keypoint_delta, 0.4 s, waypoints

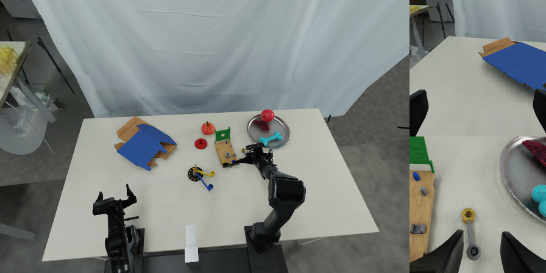R 272 973 553, -7 66 75, 98 -8 17, 34. L -353 884 310, -33 25 91, 94 2 33, 100. Camera 1054, 2 83 56, 100 -3 0

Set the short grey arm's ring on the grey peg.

R490475582492561399490569412 L500500500
